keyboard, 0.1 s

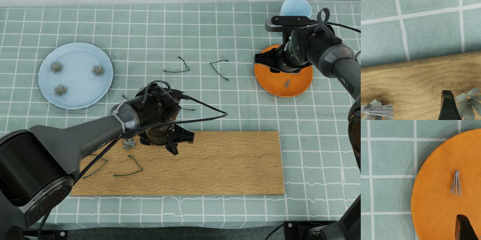R 251 782 423, 2 94 33, 100 -2 -1, 17. L -28 813 238, 0 100 0, 98 0 -18, 29. Camera 847, 2 94 34, 100 -2 0

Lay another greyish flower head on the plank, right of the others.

L> f1 x7
